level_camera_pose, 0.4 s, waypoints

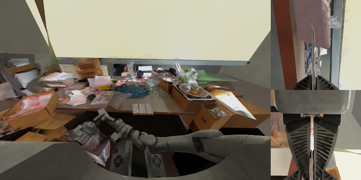R -238 523 422, -85 0 52, 0 -100 0, 26. L -275 523 463, 33 0 94, 0 -100 0, 5. Base. Camera 564, 0 51 86, 100 0 0
R441631355415500552500400500026 L431631366533500594500400500005 B500500500

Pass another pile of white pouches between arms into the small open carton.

R444630354415500552500400500028 L428631364531506595503400505002 B500500499
